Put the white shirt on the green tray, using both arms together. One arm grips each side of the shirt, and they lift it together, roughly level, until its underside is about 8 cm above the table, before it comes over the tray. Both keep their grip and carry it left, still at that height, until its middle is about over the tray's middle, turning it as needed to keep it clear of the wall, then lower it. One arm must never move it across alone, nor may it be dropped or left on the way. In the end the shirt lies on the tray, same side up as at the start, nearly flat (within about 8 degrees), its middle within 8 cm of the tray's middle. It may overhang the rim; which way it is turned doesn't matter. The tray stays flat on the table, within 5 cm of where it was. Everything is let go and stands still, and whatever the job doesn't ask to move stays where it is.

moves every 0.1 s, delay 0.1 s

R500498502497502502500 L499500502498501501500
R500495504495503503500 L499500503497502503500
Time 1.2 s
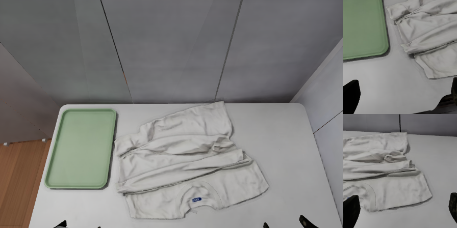C562 R574676259484551585598503517100 L433685257515571569598496482100

R499491510490507507500 L498500508493505506500
R499487515486510510500 L497499511491507508500
R499486520484512511500 L496499514490508509494
R499487522483513511500 L497498516490509509494
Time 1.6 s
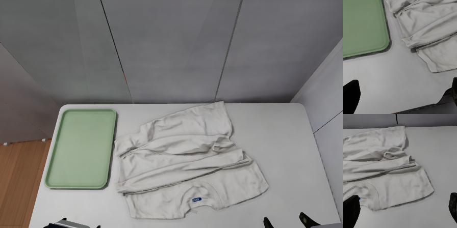C562 R574673263486560578599513508100 L432686259514578560597501477098

R499490522485513509500 L498499516491508508495
R499492521487512508500 L498500516493508507500
R498495523487512508500 L499501516493508508500
R497496527485512508500 L500502518492510509500
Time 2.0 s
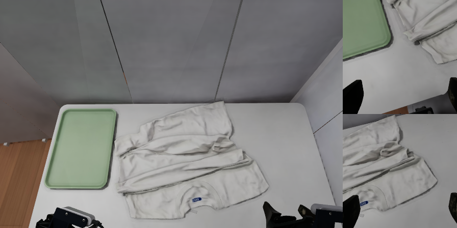C562 R573671270489571569597523492100 L431687263512586550594506467093

R498498531484515508500 L500504520491509509500
R499500534484517508500 L500506521491510510500
R501504536484518506500 L502507521490511510493
R500508537484518506500 L503508522490512510493
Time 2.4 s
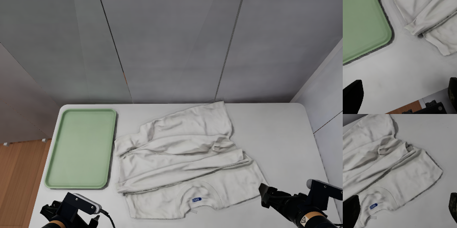C562 R572670280492582557591529471100 L431689269507592538589511456090

R500512538484518506495 L504510522491512510494
R501515538485519506495 L504512522491513510500
R502519538485519505500 L505514521491513510500
R502522538485519504500 L506515521491514509500
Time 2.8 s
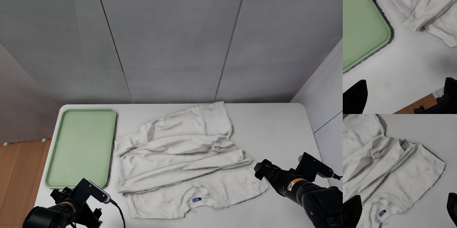C562 R571675292496590543581528449096 L432693275501597526581515443084

R502516526489513503500 L505510515494510506500
R502519524489513502500 L505511515494510506500
R502521526489514502500 L506514515493510507500
R502519522490513502500 L505511513495509506500
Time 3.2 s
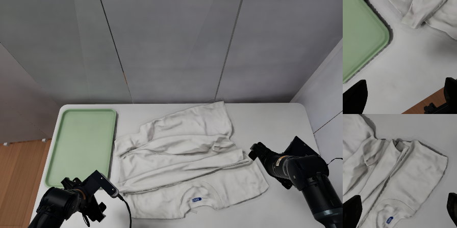C562 R570682302499595530572522434096 L433697279496598518572515433084

R503524522490514501500 L506514513494509506493
R503528524489515501500 L507516514493511507493
R503525521490513501500 L507514513494510506500
R505528520490513500500 L507516512494510506500
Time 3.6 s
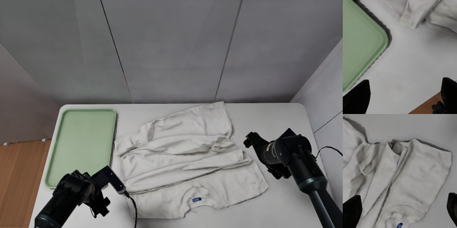C562 R570690309501598520560515422096 L435703283490599509564514424077

R505531521489514500500 L507518512494511506500
R504529519490513500500 L506517511494510506500
R505533517490514500500 L507518511494511506495
R505536516490515499500 L508519511493511506495
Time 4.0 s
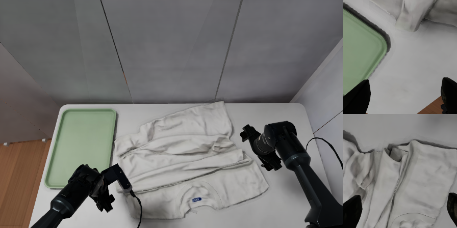C562 R570699315502599511551508414096 L436708285485599504556512418076

R505534514490514499500 L507519510494511506500
R505536513490514499500 L507520508494511506500
R506534510490513499500 L507519507494510505500
R506532508491512498500 L506518507495509505500
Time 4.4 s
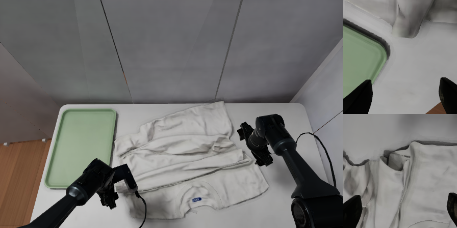C562 R571712321504600499537498407096 L438715288478598498545508411073

R505528506492510498500 L505515506495508504500
R504523504494508499500 L505512505496507503500
R505518502495507499500 L504510504497506503500
R505515501495506499500 L504509502498505502500
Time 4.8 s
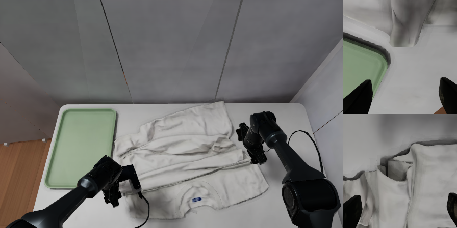C562 R571720322505600493528491405096 L440719289475597495538505408073

R504512501496505499500 L503507502498504502500
R504511501496505499500 L503507502498503502500
R504510500496504499500 L502506502498503502500
R504510500496504499500 L502506502498503502500
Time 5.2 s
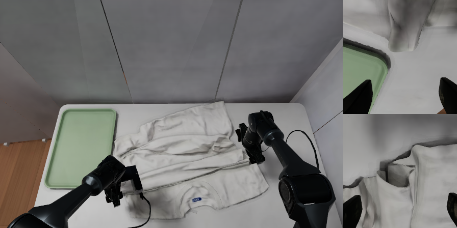C562 R571723323505599490524489404096 L440721290473596494535504406073

R504510499496504499500 L502506502498503502500
R504508499497503499500 L502505501499503501500
R504505498498503499500 L502503501
R504503498 L502502501
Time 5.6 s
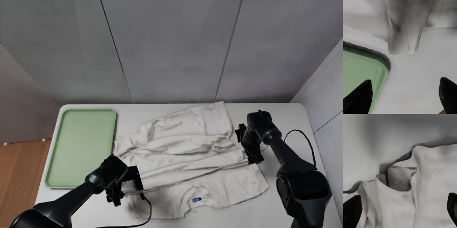C562 R571725323505599488522487403096 L440722290472596494534504406073

R504502498 L501502500
R504502498 L501502500
R504502498 L501502500
R504502498
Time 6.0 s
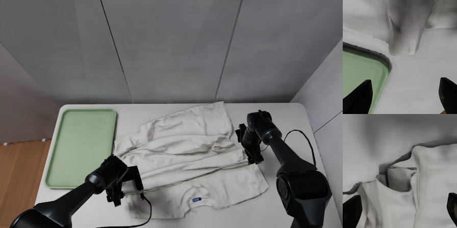C562 R572725323505599488521487403096 L441722290472596494533504406073

R503502498
R501501499
hold
hold
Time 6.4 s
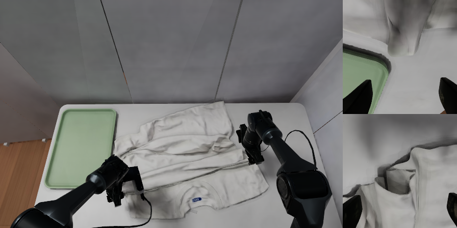C562 R572726323505599487520486403096 L441722290472596494532503405073

hold
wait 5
R499512502 L500512501
R499521503 L500521501
R498523505500499500500 L499523501500499499500
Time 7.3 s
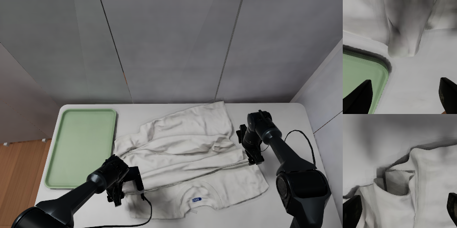C562 R572728323506599486520485403096 L441725291472596494531503405073

R498522505 L498522499
R499519504 L496519497
R499517504 L496517496
R499515503 L495515496
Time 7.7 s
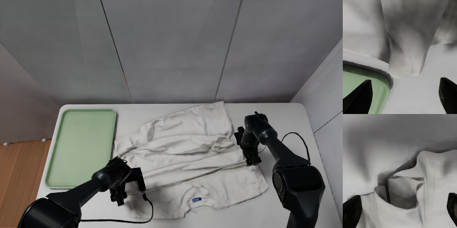C562 R572734324506599486521485403096 L442731292473596495530504405073

R499514502 L495513497
R499512500 L495510497
R500511500 L497509497
R500510500 L499509497
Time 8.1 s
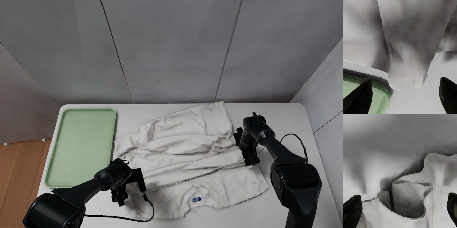C562 R572737325506599486521485403096 L442734292473596495530504405073

R500510500 L500509497
R499508499 L499506497
R499505499 L499503497
R499504499 L499501498
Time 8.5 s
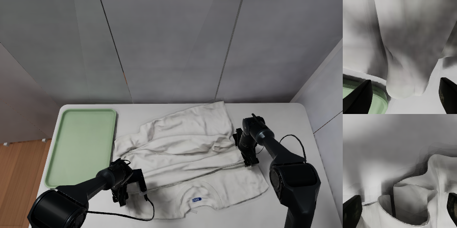C562 R572739325506599486521485403096 L442737292473596494531503405073

R500503499 L499501498
R500503499 L498501498
R500503499 L498500498
R500502499 L499500498
R500501500 L499500498
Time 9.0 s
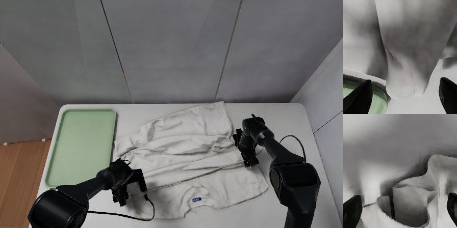C562 R572740324506599486521485403096 L442737292473596494532503405073

L498500498
L499500498
L499500498
hold
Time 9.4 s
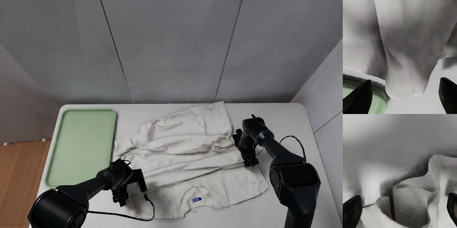C562 R572740325506599487521486403096 L442737292473596494532503405073

hold
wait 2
R500500500500500500495 L500500500500500499495
R500500500500500500495 L500500500500500499495
R500500500500500500490 L500500501500500499490
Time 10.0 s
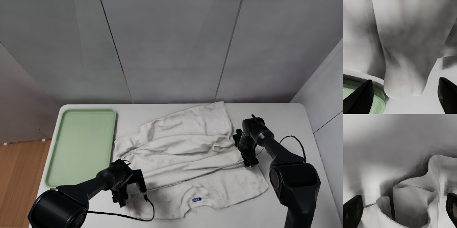C562 R572740325506599487521486403091 L442737291473596494532503405068

R500500500500500500490 L500499501501500500490
R500500500500500500490 L500499501501500500490
R500500500500500500490 L500499501500500500490
R500500500500500500490 L500499501500500500490
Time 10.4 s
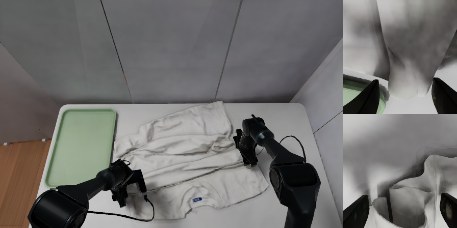C562 R572740324506599487521486403076 L442737291473596494532503405053

R499500500500500500490 L500499501500500500490
R499500500500499500490 L500499501500500500490
R500500500500500500490 L500499501500500500490
R500500500500500500495 L501499501500500500490
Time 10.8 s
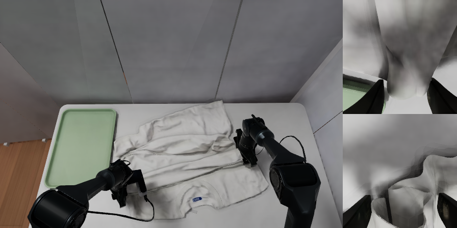C562 R572740325506599487520486403073 L442737291473596494532503405046

R500500500500500500495 L501499501500500500495
R500500500500500500495 L500499501500500500495
R500500499500500500505 L500499501500500500495
L500499501500500500505
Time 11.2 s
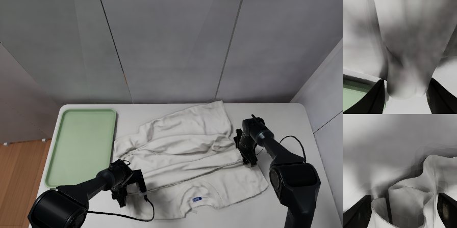C562 R572740325506599487520486403073 L442737291472596494532503405045

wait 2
R500494500 L500494500
R500489499 L500489500
R500479493 L500480493
R500470487 L500474487
R500463476 L499470475
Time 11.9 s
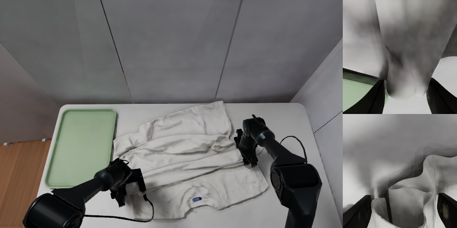C562 R572737323506599487519486403073 L442731291473596495532504405045

R499462468 L499469463
R498462461 L498470456
R497463460 L498471454
R497468466 L498476461
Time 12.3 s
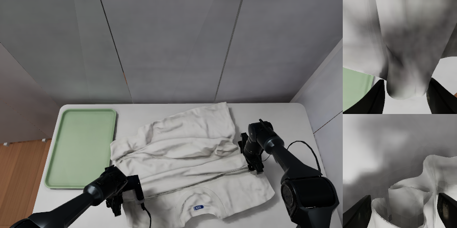C562 R573725311506599487519486403073 L442720280473596495532504405045

R498473473 L498481467
R498483484 L498490479
R498489492 L498497487
R498494498 L498501493
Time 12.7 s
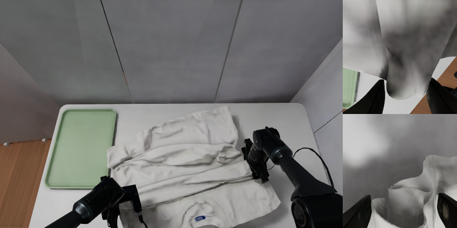C562 R572720305506599487519486403073 L442714273473596495532504405045

R498494499 L498502495
R498494499 L498503495
R498495499 L498503495
R498495500 L498502496
R498496501 L499502497
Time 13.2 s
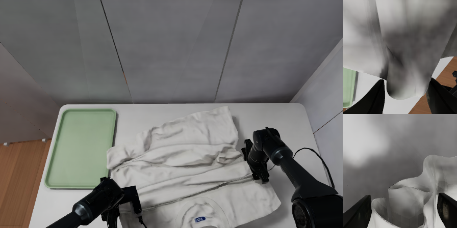C562 R572719304506599486519485403073 L442714272473596495532504405045

R499497501 L499501498
R499498502
R499499502
R499499502
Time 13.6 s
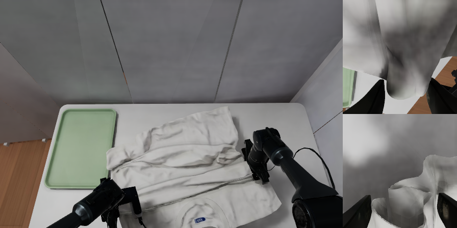C562 R572718304506599486520485403073 L442715272473596494532504405045

R499499502
R500499502
R500499502
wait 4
R495500501500500501500 L495500502
R491500501499500502500 L490500505
R482500501499501504500 L480500509500502500500
R474501501499503505500 L472500514500503500500
R467503501498504506500 L464500518501504500500
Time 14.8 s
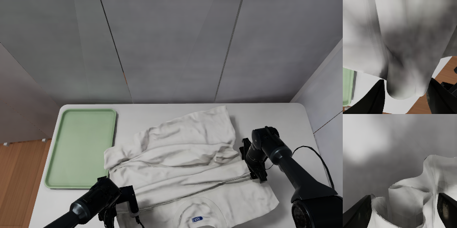C562 R567717305502599487520487403073 L437715273473596493532502405045

R464504501497505506500 L461500521501505501500
R469505500497505506500 L466500518502505501500
R469505500497505506500 L466500519502505501500
R467505500497506506500 L463500520502505500500
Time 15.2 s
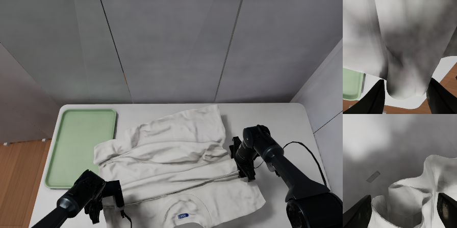C562 R558717306496599487518488402073 L426715278472596494529502404045

R466505501497506506500 L463499521501505500500
R465505502497506506500 L462499522501505501500
R464505503497507506500 L461499524501505501500
R465504503497507506500 L462500523501505501500
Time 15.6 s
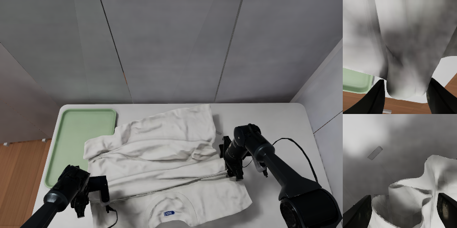C562 R545717307487598486515488402073 L413715283471596495526503403045

R464504504497507507500 L461500524501505501500
R463504505497507507500 L460500524501505501500
R463504505497507507500 L460499523501505501500
R462504505498507507500 L459499523501505501500
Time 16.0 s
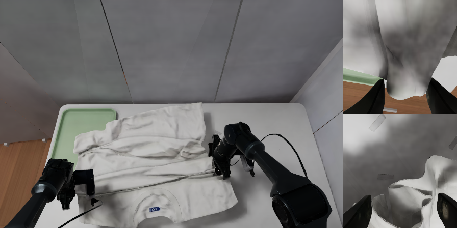C562 R533717308479597485512487402073 L400715289471596496522503403045

R461504506498507507500 L459499523501505501500
R461505507498507507500 L460499523501504502500
R461505508498507507500 L459499523501504502500
R459504509498507507500 L458499524501504502500
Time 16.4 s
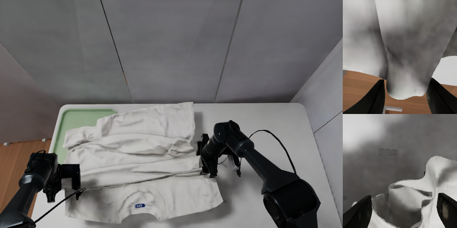C562 R522717309472595483510486402073 L388715295471595496519502402045

R460504509499507507500 L458499523502504502500
R459503510499507507500 L458499523502504502500
R459503510499507508500 L458499523502504501500
R460503510499507508500 L459498523501504501500
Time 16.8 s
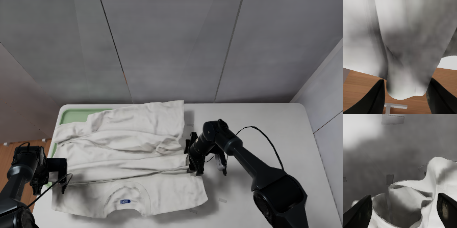C562 R511717311465592484508486401072 L377715300469595497517502401045

R460503510499508508500 L459498523501503501500
R459504511499508507500 L458498522501503501500
R460503511498507507500 L460498519500503501500
R460503511498507507500 L459499518
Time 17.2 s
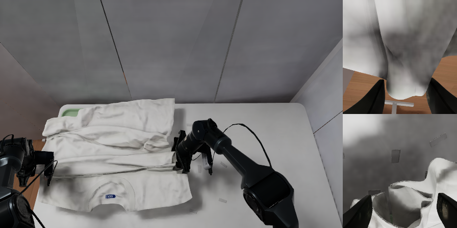C562 R496717314457589485505486401072 L362715308468595499513503401045

R459502512498508508500 L459499518500502501500
R463502511498508507500 L463499516500502501500
R461502511499508507500 L462498516500502501500
R460502512499508508500 L460498518500502501500
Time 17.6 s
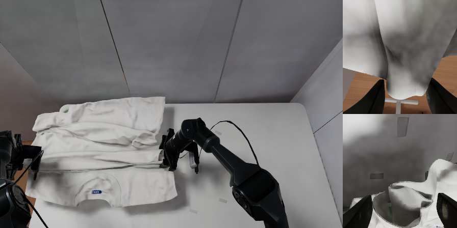C562 R484717316450585486504486401072 L350715314468595500510503401045

R467502511499508507500 L467498514
R471514511499508506500 L472510511
R475524510498507505500 L476520509500501501500
R479525510498507504500 L480522508
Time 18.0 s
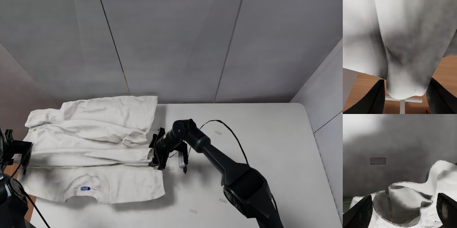C562 R475720318445582488502486401072 L340717318468595500509503400045

R486526509499507503505 L486523506
R491524508499506502500 L491519505
R494521508499506502500 L494517504
R495520506499506502500 L495515503
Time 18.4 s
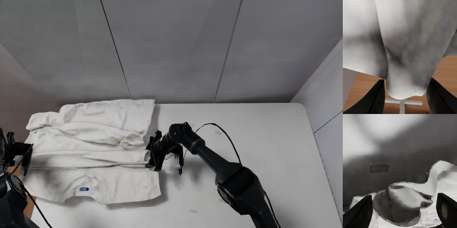C562 R472728319443582488502487401071 L338725319468595500509503400045

R496517505499506501500 L496514501
R497513505498506501500 L497510501
R498512505498506501500 L498509501
R498512504498506501500 L497509501
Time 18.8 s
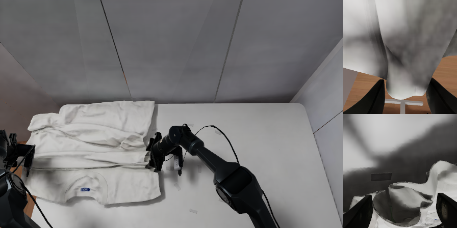C562 R472731319443581488502487401071 L337728319468595500509503400045

R498513505498506501500 L498510501
R498514504498506501500 L498511501
R498513504498506501500 L498510501
R498510504498506501500 L498507501
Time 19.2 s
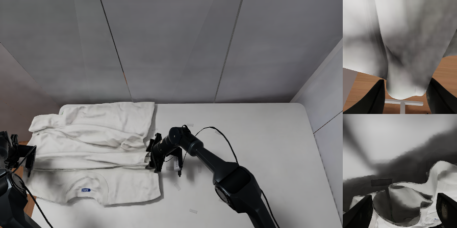C562 R472734319443581488502487401071 L337731319468595500509503400045

R498507505498506501500 L498504501
R499505505498506501500 L499503501
R499505504498506500500 L499502501
R499505505498506500500 L499502501
R499505504498506501500 L499502501
R499504504498505501500 L499502501
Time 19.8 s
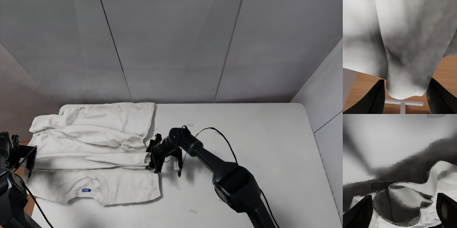C562 R472735319443581488502487401071 L337731319467594500509503400045

R499504504498505500500
R500504504498505500500
R500503503498504500500
R500503503499504500500
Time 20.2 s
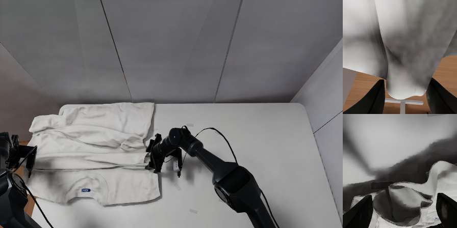C562 R471735319442581489500487401071 L336731319466594500509503400045

R500503503499503500500
R501503502
R501503501 L502501500
R501503500 L502501500
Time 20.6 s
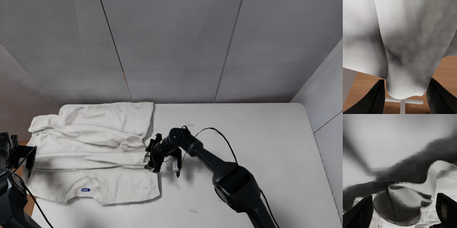C562 R471735320441580490498486401070 L336731319466594500509504400045

R501502500 L502501500
R501502500
R501502500 L502501500
R500502499
R500502499
R501502500
R501502500
R501502500500500499522 L501501500500500499522
R500502499500499499522 L501501500500500499522
R501502498500498499512 L500500501500500500512
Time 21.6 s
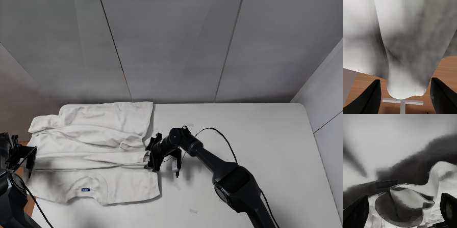C562 R470736322441580493493486401091 L337733319468595500509503400065

R502500493500495499500 L497496501
R502499493500495499500 L497496500
R502499494500496499500 L497496500
R504495494499496499500 L498493500
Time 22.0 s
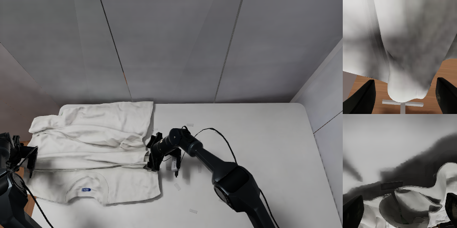C562 R470736322441580493493487401092 L337733319468595500509503400066

R506492495499497499500 L499489500
R511480497 L503476500
R516468500 L505463501
R519461502 L507454502
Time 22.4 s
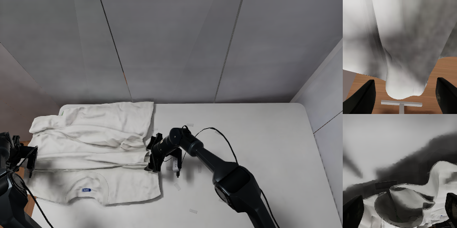C562 R472733320442581490496486401092 L338731319468595499509502400066

R521459503 L507452503
R518467502 L505459503
R514475500 L503467502
R509486499 L500478502
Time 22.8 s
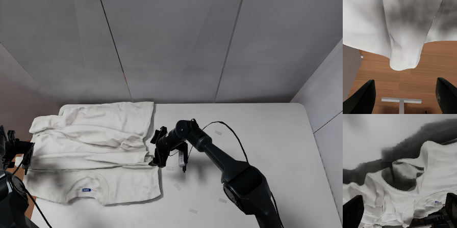C562 R477721322441580491497487401092 L341718319468595498509501400066

R505493498 L499485502
R503496498 L498489503
R503497498 L497490503
R503497498 L497490503
